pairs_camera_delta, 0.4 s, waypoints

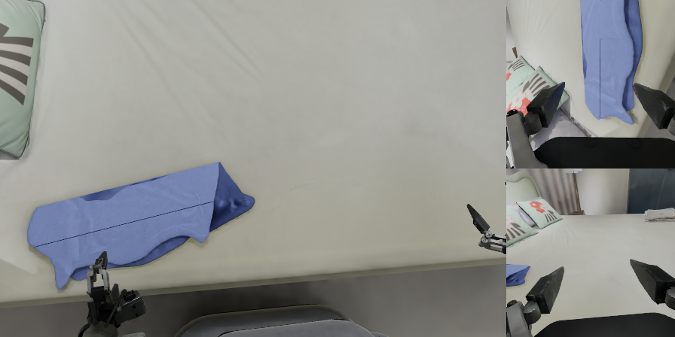R 453 52 1093, -47 -75 46, 87 -47 13, 88. L -295 210 1173, -10 -50 86, 14 85 51, 87. Camera 1357, 0 -26 -97

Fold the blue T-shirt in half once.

L: position x=+1 y=+2 z=+0 rotation rx=-0.3 ry=+0.3 rz=-0.1 grip=+1
